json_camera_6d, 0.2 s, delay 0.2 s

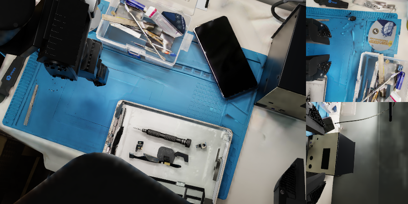R 265 84 622, 16 -88 44, 99 16 -5, 82. L -136 -50 800, -7 18 98, 98 22 3, 23. Camera 838, 0 -18 -98
{"right": {"position": [0.265, 0.084, 0.622], "rotation": [0.027, -0.443, -0.896, 0.986, 0.157, -0.048], "gripper": 0.082}, "left": {"position": [-0.136, -0.050, 0.800], "rotation": [0.209, -0.960, 0.188, 0.975, 0.219, 0.033], "gripper": 0.023}}

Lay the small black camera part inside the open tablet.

{"right": {"position": [0.265, 0.084, 0.622], "rotation": [0.027, -0.443, -0.896, 0.986, 0.157, -0.048], "gripper": 0.082}, "left": {"position": [-0.157, -0.069, 0.804], "rotation": [0.192, -0.965, 0.181, 0.978, 0.202, 0.043], "gripper": 0.023}}
